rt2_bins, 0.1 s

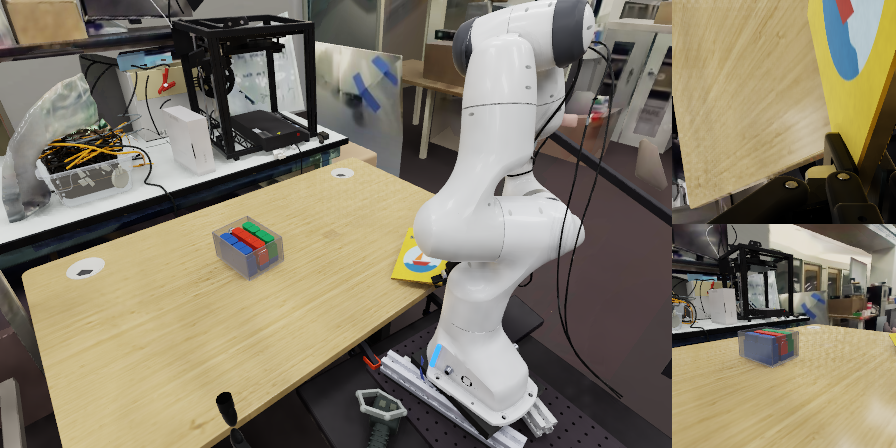R 168 -105 37, 44 79 -42, -18 -38 -91, 10. Camera -309 514 693, 70 -46 -55, -55 -84 0

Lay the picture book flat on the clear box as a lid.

0 130 129 135 128 128 130 255
